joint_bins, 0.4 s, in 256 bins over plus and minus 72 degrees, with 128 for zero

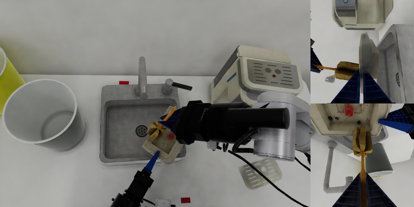R joints -59 -31 43 -122 -51 75 114, 353 115 279, 27 60 -76, -87 49 7, 12. L joints 32 16 -11 -105 -38 -40 138, 285 119 148, 81 -58 -1, -1 0 -100, 8. Camera 158 192 827, 41 -10 -91, -4 -100 9

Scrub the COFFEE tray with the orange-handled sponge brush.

118 136 128 133 122 142 133 0 128 128 128 128 128 128 128 0
